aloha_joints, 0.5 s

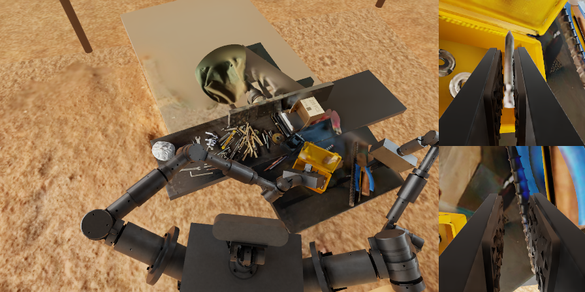R joints 122 -76 -46 -83 29 127 10, 485 -556 142, 11 24 -96, -39 -88 -27, 12. L joints -12 114 13 -59 -38 35 -131, 441 -319 93, 52 -59 -62, -38 -80 46, 5. Camera -171 41 1240, 53 6 -85, 11 -99 0
[-0.218, 1.981, 0.218, -1.029, -0.670, 0.615, -2.291, 0.07, 2.126, -1.321, -0.796, -1.455, 0.514, 2.214, 0.177, 0.16]

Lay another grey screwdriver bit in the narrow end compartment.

[-0.243, 2.084, 0.200, -0.955, -0.723, 0.607, -2.301, 0.00, 2.127, -1.317, -0.796, -1.457, 0.512, 2.213, 0.176, 0.16]
